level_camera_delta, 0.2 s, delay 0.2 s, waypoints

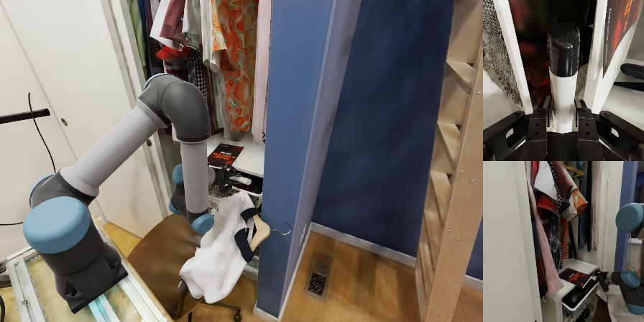R -29 659 831, 69 50 52, 25 -84 48, 25. Camera 636, -1 56 83, 100 1 0

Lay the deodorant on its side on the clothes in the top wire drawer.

R500506506500500501475
